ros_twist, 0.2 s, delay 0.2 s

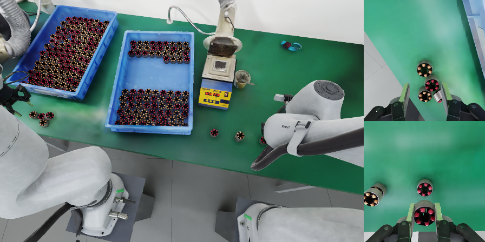R 319 -302 86, 0 0 -100, 1 -100 0, 34. L 252 736 81, -1 1 -100, 92 -40 -1, 55. Camera -2 -3 831, 40 8 -91, 19 -98 0

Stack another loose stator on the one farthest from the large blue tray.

right_twist: {linear: {x: 0.004, y: -0.001, z: 0.001}, angular: {x: 0.00, y: 0.00, z: 0.01}}
right_gripper: {position: 0.000}
left_twist: {linear: {x: 0.000, y: -0.001, z: 0.001}, angular: {x: 0.00, y: 0.00, z: 0.00}}
left_gripper: {position: 0.055}
